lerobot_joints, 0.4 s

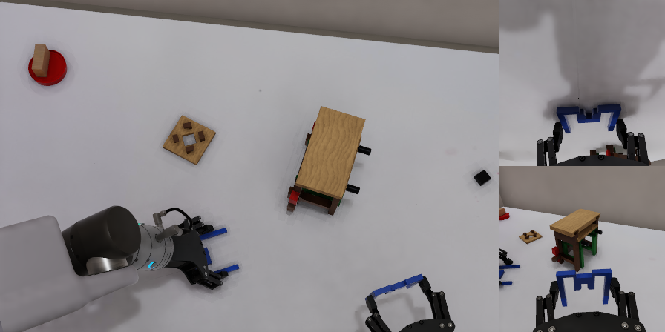R joints 28 79 -92 -130 41 -25 -38, 350 -131 130, 86 47 -18, 48 -88 0, 65. L joints -95 55 126 -108 112 -25 15, 391 124 16, 23 -45 -86, 89 46 -1, 65. Camera 188 36 993, 33 5 -94, 16 -99 0
{"right_j1.pos": 28.4, "right_j2.pos": 78.8, "right_j3.pos": -91.9, "right_j4.pos": -130.3, "right_j5.pos": 40.9, "right_j6.pos": -25.3, "right_j7.pos": -37.6, "right_grip.pos": 90, "left_j1.pos": -94.6, "left_j2.pos": 54.5, "left_j3.pos": 126.0, "left_j4.pos": -108.2, "left_j5.pos": 111.5, "left_j6.pos": -25.4, "left_j7.pos": 14.7, "left_grip.pos": 90}

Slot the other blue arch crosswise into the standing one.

{"right_j1.pos": 28.4, "right_j2.pos": 78.8, "right_j3.pos": -91.9, "right_j4.pos": -130.3, "right_j5.pos": 40.9, "right_j6.pos": -25.3, "right_j7.pos": -37.6, "right_grip.pos": 34, "left_j1.pos": -96.1, "left_j2.pos": 55.4, "left_j3.pos": 125.3, "left_j4.pos": -108.6, "left_j5.pos": 109.7, "left_j6.pos": -26.8, "left_j7.pos": 16.3, "left_grip.pos": 33}
